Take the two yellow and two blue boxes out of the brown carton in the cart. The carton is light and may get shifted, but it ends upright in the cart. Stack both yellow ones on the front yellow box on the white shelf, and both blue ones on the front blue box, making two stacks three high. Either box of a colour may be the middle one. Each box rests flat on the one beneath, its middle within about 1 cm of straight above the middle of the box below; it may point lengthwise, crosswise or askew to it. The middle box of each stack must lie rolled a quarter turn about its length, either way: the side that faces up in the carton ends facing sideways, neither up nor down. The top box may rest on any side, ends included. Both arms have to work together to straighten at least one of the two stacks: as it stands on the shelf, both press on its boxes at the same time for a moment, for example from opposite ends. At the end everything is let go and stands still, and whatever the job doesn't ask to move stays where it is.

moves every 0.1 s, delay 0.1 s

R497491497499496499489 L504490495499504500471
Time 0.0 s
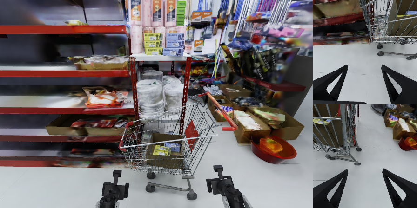C527 R591690367508561579599485501089e583663215 L447695364492562578599512500089e455663212 E500527

R494480496498493498489 L511481490498508500470
R494463492496488497494 L515463484498513501482
R491453490495484496500 L518456477496517501500
R492447490495482495500 L519452474496519501500
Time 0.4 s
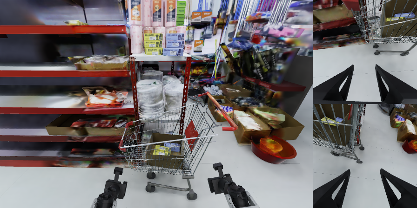C527 R588682364499565576598485514078e591661215 L453685360503564577598512487057e447662211 E500527

R494447490495482494500 L517449475496518502500
R493445490497480495500e613441519 L517450475496518502500
R495459493496487496500e625425530 L512468484497511501500
R493455489493484494500e641406544 L511465483497512502500e392445523
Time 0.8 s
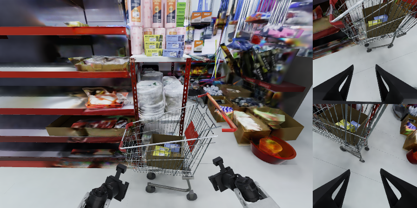C527 R583664366486568572592483535078e613650224 L460664355519568571593512464057e430652212 E500527

R491447484491479493500e650388556 L517458478496515501500e372430537
R491435478489474491500e652366565 L528444468494523501500e355409549
R491422473487470490500e651344571 L525424464494527503500e349388560
R497431473487474490500e635350564 L519432466494524504500e364391557
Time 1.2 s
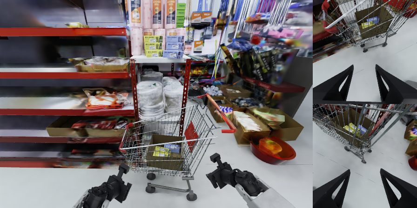C527 R573657360477569569587482546078e629639226 L461658347527568568588510454057e408644211 E500527

R500422467485471489500e628337564 L527425456491529504500e367376562
R507434467486475489500e613347554 L522438456491525504500e382382555
R509425463484473488500e604338553 L523428451490529505500e388374558
R516435465486478488500e590352543 L516438455491525505500e402382551
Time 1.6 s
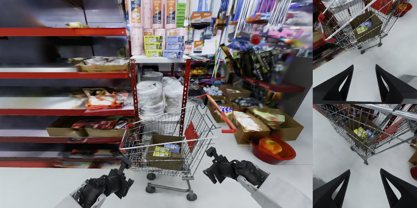C527 R566646358469572562577481560078e644624236 L467648344536569563581510442057e391631219 E500527

R516426462484475488500e581346541 L519429450490528505500e410377553
R520436464486479489500e570360532 L513440455491523505500e424388544
R518425461484476488500e564353532 L516431452491526505500e433387545
R521433464486479489500e556366524 L510442459492521505500e445400537
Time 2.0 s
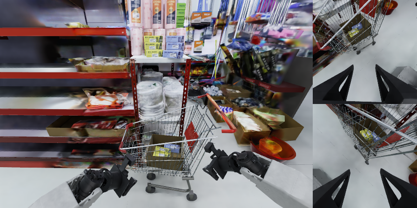C527 R563638356464575555568480571078e653609245 L472637337545572553570508430057e377615228 E500527

R524440467487483490500e550377518 L505453467493516504500e456414529
R522428464485478490500e545373519 L510444464493520504500e463418529
R523434467487481491500e540383513 L507454471495516503500e471431523
R525440470488484492500e536394509 L505462478496512502500e477443518
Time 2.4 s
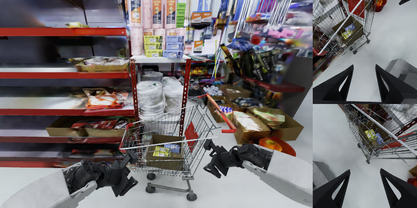C527 R561631353462579549560481578078e658597250 L475627331549575544560506421057e368599235 E500527

R520427466486480491500e532390511 L511452473495516502500e481444522
R521433469488482492500e528400508 L509459479497513502500e485453518
R521439472489485493500e525409505 L507467484498510501500e489462514
R516426469487480492500e521407509 L514455478497515501500e490456521
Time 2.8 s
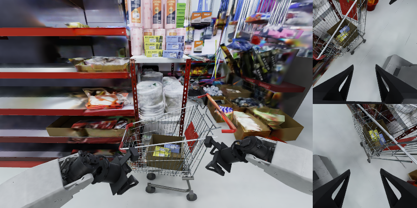C527 R561625350460582542552482583078e661587253 L478619326553577536552504415057e365588239 E500527

R516432472489482493500e519415506 L511463483498513501500e493463518
R511419469488477492500e514415511 L521451479496515504500e495435536
R511425472489479493500e512422509 L519459483497513504500e496440533
R512432475490482493500e511430506 L517464485497511504500e497445529
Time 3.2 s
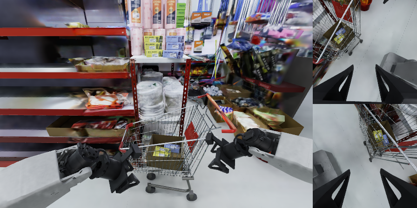C527 R560620348459584535545485588078e663579255 L480614324555578531546503411057e363582242 E500527

R508421472489477492500e507428512 L526450478495515507500e501415545
R507428476490480493500e506435510 L523453480495514507500e501419541
R504422475490477492500e502435514 L530450480493513512500e511387557
R504430478491480493500e502442512 L527454481494511512500e511392553
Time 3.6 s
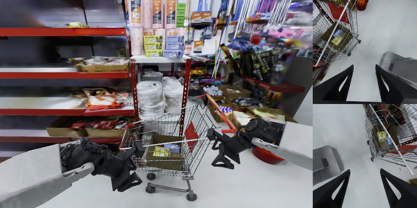C527 R560612344458587527536489593078e664570258 L483610322555579527542502409057e363576246 E500527

R502425478491478493500e499442515 L534450480492511517500e522363566
R500424478491477493500e497437516 L538449480493510518500e528356571
R500433482493481494500e497438513 L534452481492509521500e528356569
R498433483494480493500e495435515 L533452483494508520500e531352569
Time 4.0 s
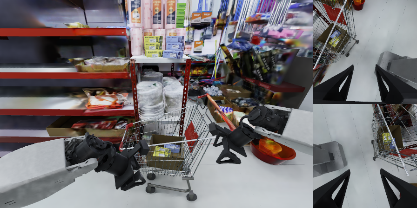C527 R560601339458590515523495597078e664560260 L488606320556580522538499407057e364569252 E500527

R499447488496484494500e496443511 L527460485494507521500e530358565
R498462491497488495500e496452509 L521470486494506523500e529365561
R497466492497489496500e496455509 L520475486493505524500e531368561
R495466497499491498500 L518479489495504522500e532375559
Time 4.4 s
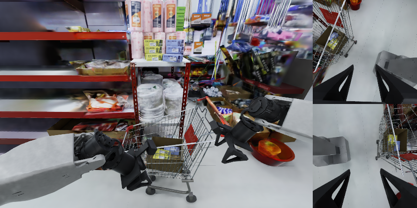C528 R561599335461592503508500600078e664555262 L493606318555581519535498406057e367565259 E500527

R495476501501495499500 L513488491495503523500e531386555
R496482500500496499500 L511496492495502523500e532397553
R497485497499496499500 L508502493496501522500e531408549
R497485497499496499500 L506506496497501520500e529421545
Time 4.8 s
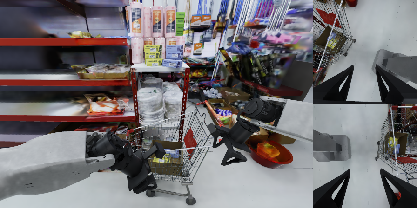C527 R558600335462592502503499600078e661553264 L495607317551585515533497406057e368557267 E500527

R498488500 L505507497498501518500e528434540
R498492500 L506504498499501512500e523452532
R499495500e498496502 L507495498500502506500e515472519
R499496501e499502501 L506491501
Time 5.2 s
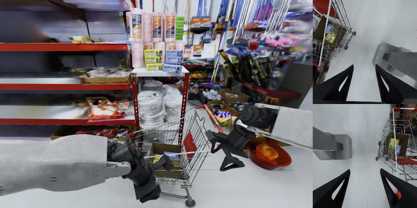C527 R559606334462593500500500600078e662557263 L499619315537592512532499405057e376550277 E500527

L501497500
R500502499
R499496502
R499495502
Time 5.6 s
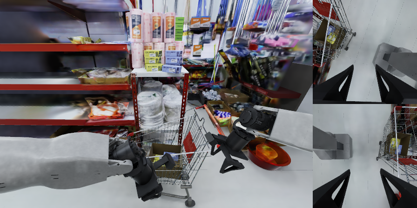C527 R559608334462593499500501600078e662558264 L499619316537592513532500405057e377549278 E500527

R500497501
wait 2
B504503499
B509505496
B513507494
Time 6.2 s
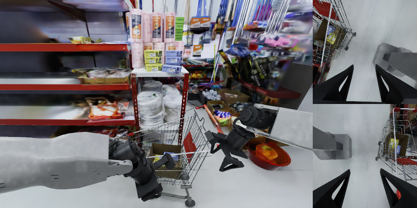C527 R559608334462593500500500600078e662558264 L499619316537592513532500405057e377549278 E500527

B516509493
B517510493
B517510492
B517511492
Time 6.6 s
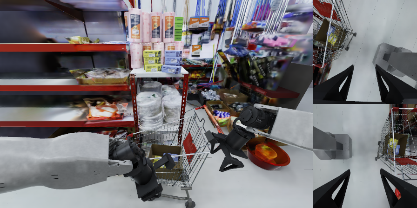C526 R557605336462593500499500600078e661556266 L498616318537592513533500405057e376547279 E500527

B517511492
B517511492
B517510493
B517510493
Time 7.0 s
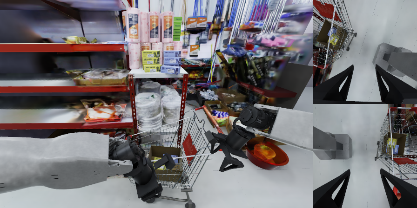C526 R559606337462593500500500600078e661557266 L499617319537592513532500405057e376548282 E500527

B517510493
B517510493
B517510492
B517510492
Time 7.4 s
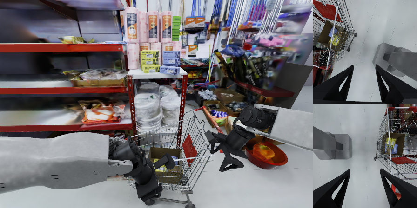C527 R559609336462593500500500600078e662560266 L499620318537592513532500405057e377550280 E500527

B517511492
B517511492
B517511493
B517511493
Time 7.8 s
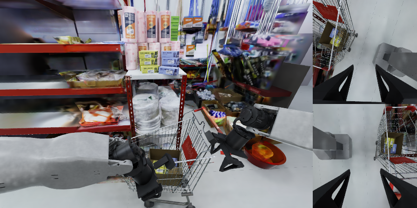C527 R558607335462593500500500600078e661557265 L498618317537592513532500405057e376548279 E500527

B517510492
B517510492
B517510492
B517510492
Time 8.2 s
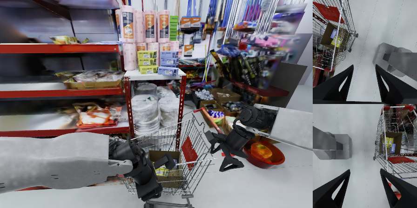C527 R556609334462593500499500600078e659559264 L496620315537592513532500405057e374550277 E500527

B517511493
B517511493
B517511493
B517510492
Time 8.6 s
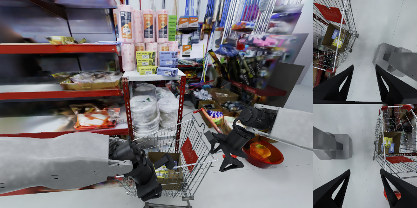C526 R558603337462593500500500600078e661553267 L498614319537592513532500405057e376544281 E500527

B517510492
B517510492
B517510492
B517510493
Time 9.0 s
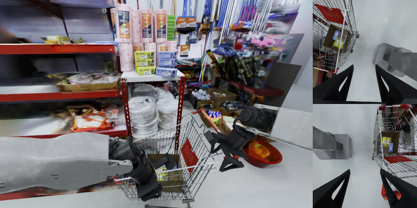C527 R560607336462593500500500600078e663558266 L500619318537592513532500405057e378549280 E500527

B517511493
B517511493
B517511492
B517510492
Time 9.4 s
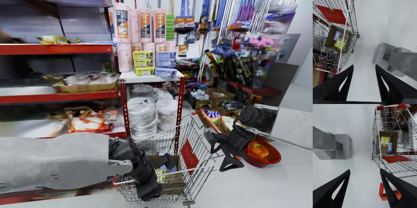C527 R558609338462593500500500600078e661559268 L499620320537592513532500405057e376550282 E500527

B517510492
B517510492
B517510493
B517511493
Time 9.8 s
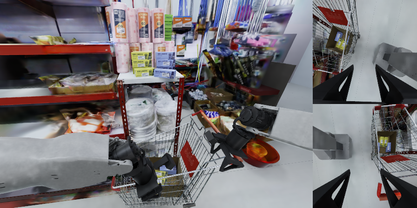C527 R559605334462593500501500600078e661556263 L499617316537592513531500405057e377547279 E500527

B517511493
B517511492
B517510492
B517510492
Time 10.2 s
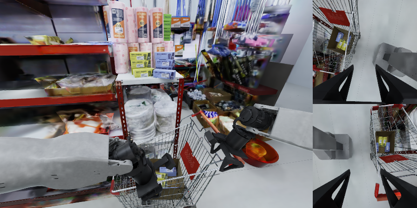C527 R559609336462593500499500600078e663560266 L500621317537592513533500405057e378551279 E500527

B517510492
B517510493
B517511493
B517511492
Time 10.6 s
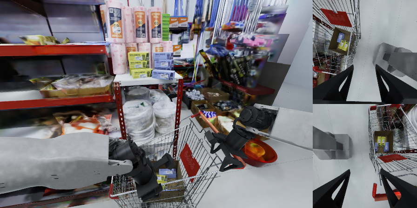C527 R560608336462593500500500600078e663558266 L500619318537592513532500405057e378549280 E500527

B517511492
B517510492
B517510493
B517510493
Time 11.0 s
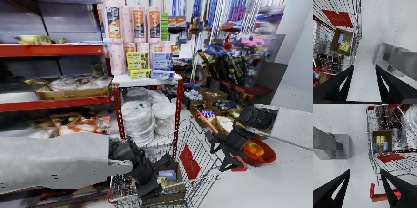C527 R560604338462593500499500600078e664554269 L501615320537592513533500405057e379545281 E500527

B517510493
B517511492
B517511492
B517511492
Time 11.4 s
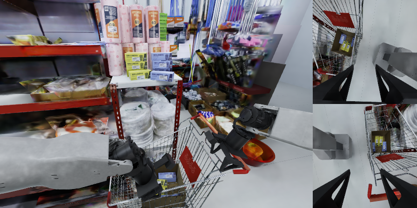C526 R559606336462593500499500600078e663556267 L500617317537592513533500406057e378547278 E500527

B517511492
B517510493
B517510493
B517510493
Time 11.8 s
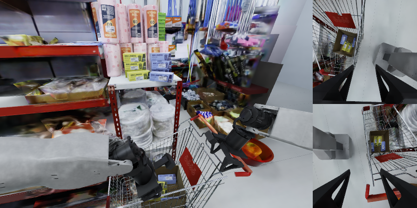C527 R560607336462593500499500600078e663558266 L500618317537592513532500405057e378549279 E500527

B517510492
B517511492
B517511492
B516511492
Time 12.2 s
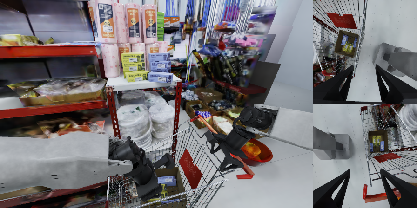C526 R558606336462593500500500600078e661557266 L498618319537592513531500405057e376548282 E500527

B517510493
B516510493
B517510493
B517510493
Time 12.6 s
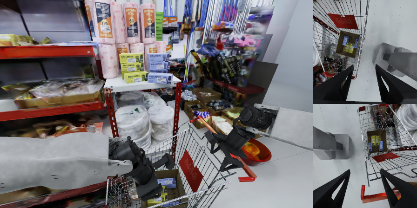C527 R558606335462593500500500600078e662557265 L499618317537592513532500405057e377548279 E500527

B517511492
B517511492
B517511492
B517511492
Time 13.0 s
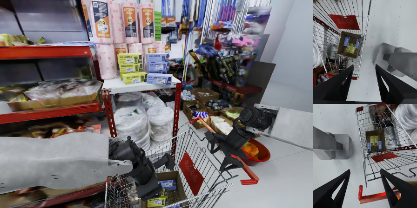C526 R556603332462593500500500600078e659554262 L497615314537592513532500405058e374545277 E500527

B517510493
B517510493
B517510492
B516510492
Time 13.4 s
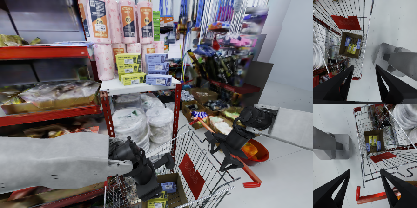C527 R559609337462593500499500600078e663560268 L500621319537592513533500406058e378551280 E500527

B516511492
B516511492
B517511493
B517511493
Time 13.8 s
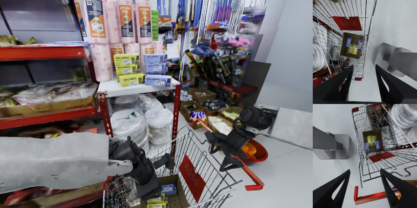C527 R559610333462593500500500600078e662560263 L499621315537592513532500405057e377551277 E500527

B517510493
B517510492
B517510492
B517510492
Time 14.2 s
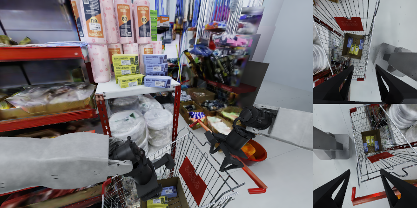C527 R558607336462593500499500600078e661557266 L498618318537592513532500405058e376548279 E500527

B517511492
B517511493
B517511493
B517511493
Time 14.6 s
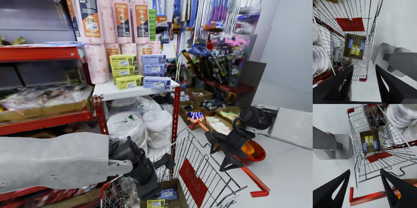C527 R558607336462593500500500600078e661558265 L498619318537592513532500405058e376549281 E500527

B517510492
B516510492
B516510492
B516510492
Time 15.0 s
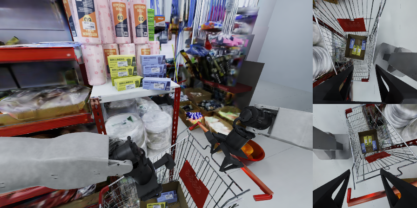C527 R561606336462593500499500600078e664557267 L501617318537592513533500405058e379547279 E500527

B517511493
B517511493
B517511492
B517511492
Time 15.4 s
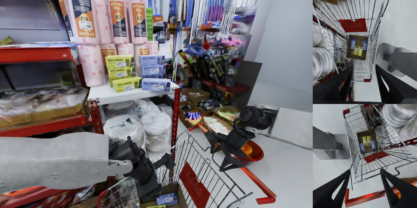C527 R561608336462593500499500600078e665559266 L502619317537592513532500405058e379549279 E500527

B517510492
B517510493
B517510493
B516511493
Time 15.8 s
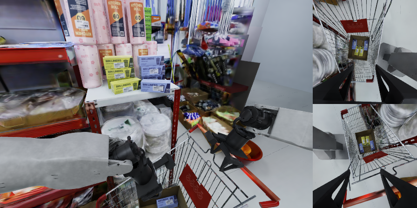C527 R557605333462593500500500600078e660555263 L497616315537592513532500405058e375546277 E500527

B516511492
B516511492
B517510492
B517510492
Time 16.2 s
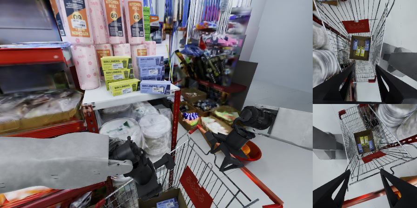C527 R558608335462593500499500600078e662558265 L499619316537592513533500405058e377549278 E500527

B517510493
B517511493
B516511493
B516511493
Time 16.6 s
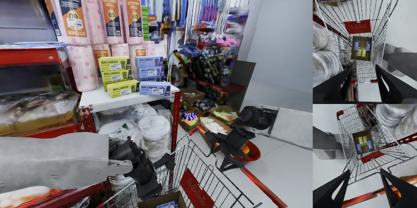C527 R560607337462593500500500600078e663557267 L500618318537592513532500405058e378548280 E500527

B516511492
B517510492
B517510492
B517510492
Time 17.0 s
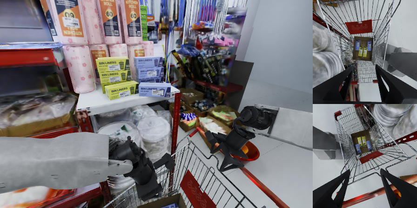C527 R560608336462593500499500600078e663558266 L500619317537592513532500405058e378549279 E500527

B517510493
B517511493
B512508495
B508506497
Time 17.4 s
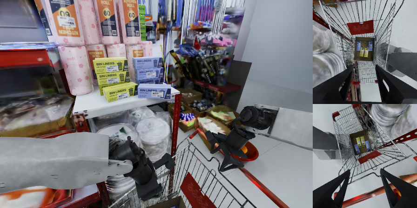C526 R560605336462593499498500600078e664556267 L500617317537592513533500406058e379547277 E500527

B504503499
hold
hold
hold
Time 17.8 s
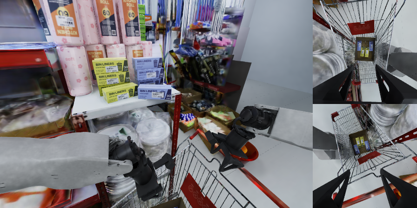C526 R559604334462593500499500600078e663555264 L500616316537592513533500405058e378547277 E500527

R497500498503498500500 L500510502
R495501497506496500500 L499520504500501501500
R493502494508494500500 L499532504499502502500
R493502493509493500500 L500538504498502501500
R494502493510493500500 L500539504498502501500e505534503
